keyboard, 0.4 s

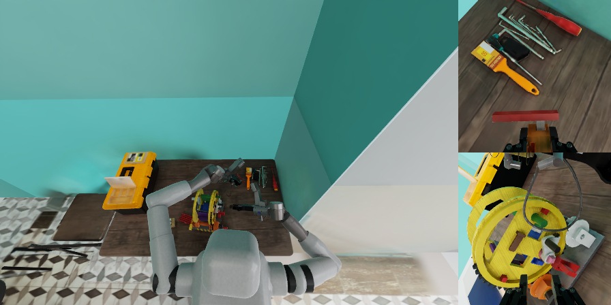R 12 982 403, -86 44 27, 51 73 45, 29. L 53 1017 592, 54 80 27, 54 -9 -84, 25. Camera 1192, -1 77 64, 100 1 0

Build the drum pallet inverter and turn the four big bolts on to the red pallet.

R> d15 r8 w56 i6 e7 j2 x6 L> a1 r19 w12 i5 l9 x25
